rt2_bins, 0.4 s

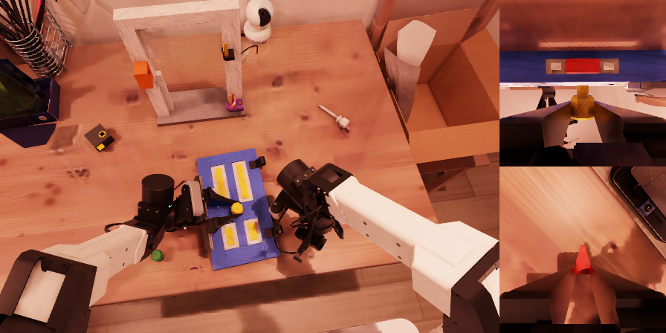R 274 -178 44, -11 -12 -99, -72 70 -1, 16. L 360 -8 42, 5 -94 -34, 100 5 1, 26. Camera 152 -4 752, 40 -7 -91, -16 -99 0

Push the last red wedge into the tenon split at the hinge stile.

0 137 134 140 130 122 75 255 128 128 128 127 128 127 255
